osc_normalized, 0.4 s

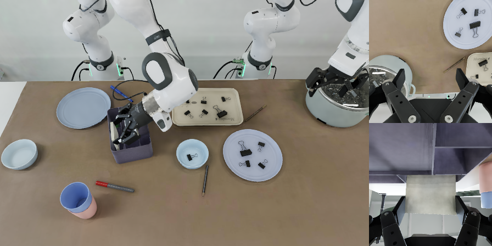R 544 -249 133, 18 -80 -58, 98 21 0, 77. L 529 424 307, -6 3 -100, -7 -100 -3, 88. Camera 1041 -33 886, -58 3 -81, 3 100 2

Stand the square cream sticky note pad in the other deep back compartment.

[0.001, -0.002, -0.036, 0.000, 0.000, 0.000, 0.14, 0.000, 0.000, 0.000, 0.000, 0.000, 0.000, -1.00]
